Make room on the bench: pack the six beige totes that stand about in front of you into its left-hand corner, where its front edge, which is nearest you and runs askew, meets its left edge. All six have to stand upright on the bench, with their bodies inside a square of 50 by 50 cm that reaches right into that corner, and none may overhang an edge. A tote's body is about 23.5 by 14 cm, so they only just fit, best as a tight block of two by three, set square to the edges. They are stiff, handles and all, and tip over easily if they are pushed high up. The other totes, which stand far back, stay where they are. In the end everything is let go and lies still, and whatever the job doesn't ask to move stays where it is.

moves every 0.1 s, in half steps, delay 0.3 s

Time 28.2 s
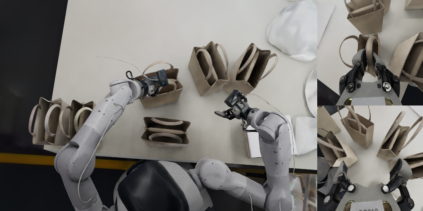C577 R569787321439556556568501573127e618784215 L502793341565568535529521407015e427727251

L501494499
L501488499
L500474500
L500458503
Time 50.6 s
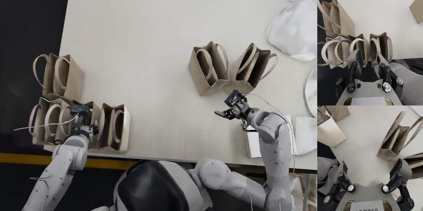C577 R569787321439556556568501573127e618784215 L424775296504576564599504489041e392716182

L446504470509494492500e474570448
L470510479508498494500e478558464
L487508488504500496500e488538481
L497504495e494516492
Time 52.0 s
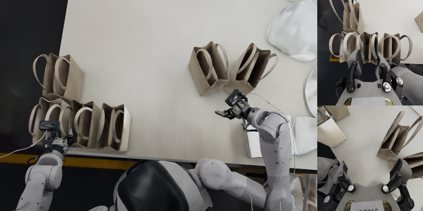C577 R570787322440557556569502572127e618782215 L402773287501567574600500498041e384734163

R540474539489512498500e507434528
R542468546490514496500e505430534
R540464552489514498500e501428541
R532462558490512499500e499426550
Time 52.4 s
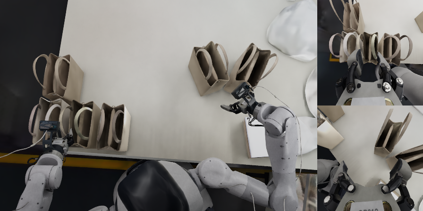C577 R577783327444561556574506567127e619772219 L402773287501567574600500498041e384734163

R525462565489512501500e495428560
R514464571490512502500e491434567
R507468576490512505500e489440573
R500472581489510506500e485448577
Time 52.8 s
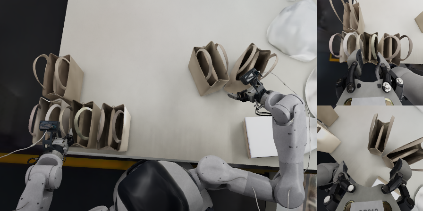C577 R584775337450565557580510559127e620758227 L402773287501567574600500498041e384734163

R496478582491510508500e483458582
R491486583491510510500e481468582
R489494581489510512500e479476581
R490504580488510513500e479486578
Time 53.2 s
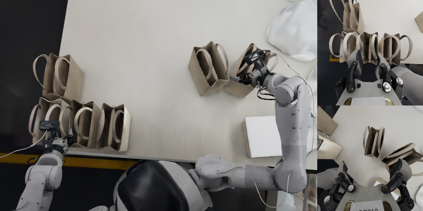C577 R585769352451567556584517552127e617747242 L402773287501567574600500498041e384734163

R492512576490512515500e480496573
R494518570490512515500e481502566
R496520561491510516500e484508560
R502526555491510513500e485512553
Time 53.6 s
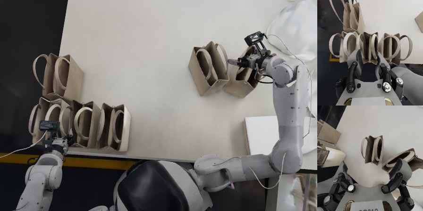C577 R583767368449566555585529544127e613743257 L402773287501567574600500498041e384734163

R503528548492510512500e487514545
R504524541492510512500e489514536
R506522532493508510500e490512529
R507518522496506507500e494510519
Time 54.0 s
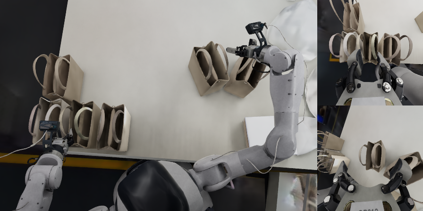C577 R583771380446564555584540536127e610744268 L402773287501567574600500498041e384734163

R505512512e498506509
R500504506e499502504
hold
hold
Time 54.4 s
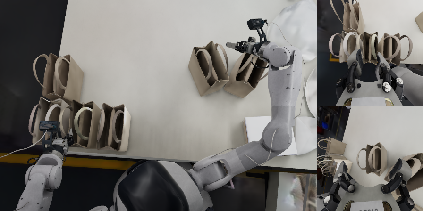C577 R584775386445563555583546530127e609746274 L402773287501567574600500498041e384734163

hold
hold
R497502500500502500460
R496506499500502500460
R496510496500500500460
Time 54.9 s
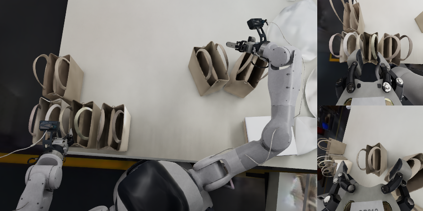C577 R584775386445563555583547530127e609747274 L402773287501567574600500498041e384734163

R497512497500500500460
R496516496499500499460
R493520496499500499469
R490524496500500500484
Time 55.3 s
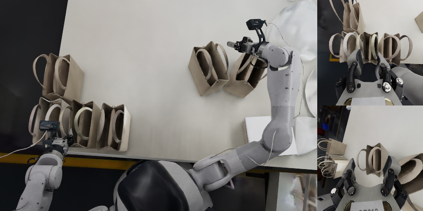C577 R583776386445562556583547530078e609747273 L402773287501567574600500498041e384734163

R487526494500500500494
R488526492
R488524492
R490526493
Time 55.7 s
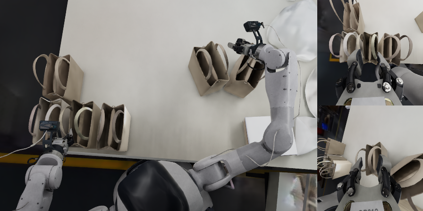C577 R581780386446562556584547529041e610748272 L402773287501567574600500498041e384734163

R487528494
R487528494
R490524493
R491522495
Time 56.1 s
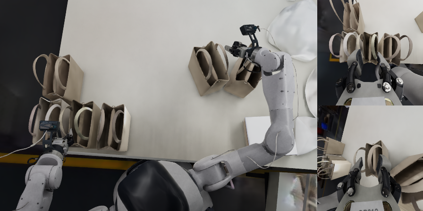C577 R579785384446562556584547529041e612750271 L402773287501567574600500498041e384734163

R491520495
R491520495
R494516497
R494514497
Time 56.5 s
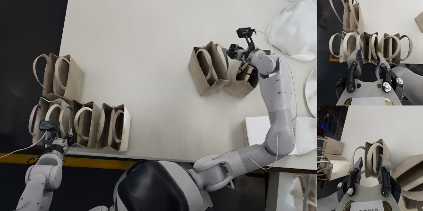C577 R577789384445562556583547529041e613751270 L402773287501567574600500498041e384734163

R494512497
R497510497
R500506497500500500460
R501502499500500500460
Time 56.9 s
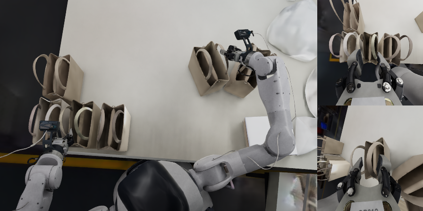C577 R575792383445562556583547529041e613752269 L402773287501567574600500498041e384734163

R500500500500500500472
R500502500499500499485
R501504499499500499485
R501502499500500500485
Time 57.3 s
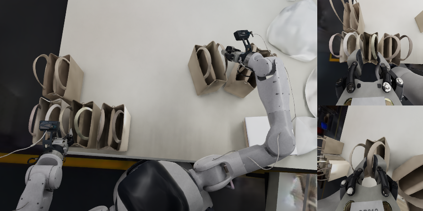C577 R575792383445562556583547530016e614752269 L402773287501567574600500498041e384734163

R501496499
R500488500
R500478500
R500466503
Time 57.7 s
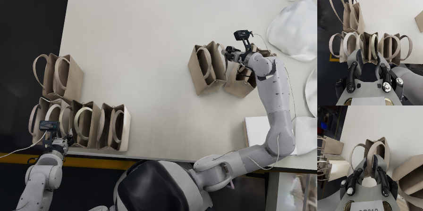C577 R575792383445562556583547529016e614752269 L402773287501567574600500498041e384734163

R499462504
R499470504
R497484503
R497488503
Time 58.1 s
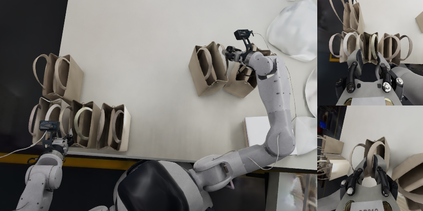C577 R575790382446564555584547529016e613751269 L402773287501567574600500498041e384734163

R497488503
R497488503
R497488503
R499490501
R499494501
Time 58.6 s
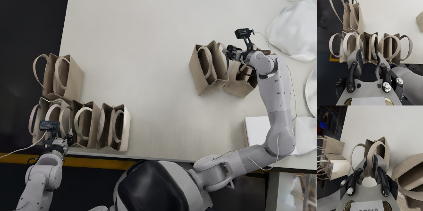C577 R575789382446563555584547529016e613750269 L402773287501567574600500498041e384734163

R499496501
hold
hold
hold
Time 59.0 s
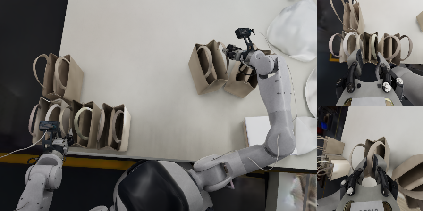C577 R575788383445563556583547529016e613750269 L402773287501567574600500498041e384734163

R497498503e497498503
R484492509e493494507
R464484519501504499490e488488516
R443478527503506497490e483484522
R421476531503504497490e476482530
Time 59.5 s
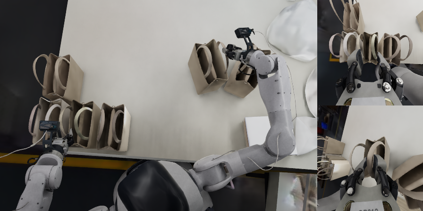C577 R574787383445562556583547529016e612750270 L402773287501567574600500498041e384734163

R403480531501504496490e470482537
R385486529501504496490e464484543
R371494524e460488548
R364504518500500497490e458492551
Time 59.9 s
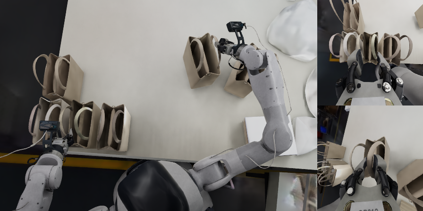C577 R563782389449562560586545525016e608747274 L402773287501567574600500498041e384734163

R363512509e458498551
R364518499499498499490e459504549
R373522492497498500490e460510545
R390526488496498502490e464514540
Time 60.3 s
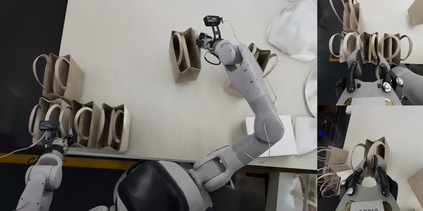C577 R538781395453563562587543523016e601745283 L402773287501567574600500498041e384734163

R409524485e471514533
R434520487e477512525
R460512491497498500490e487508515
R483506495e493504507
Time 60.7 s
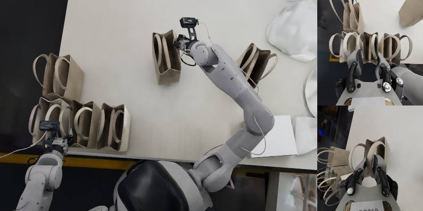C577 R515784394453563561587544522016e593746292 L402773287501567574600500498041e384734163

R496502499
hold
hold
hold
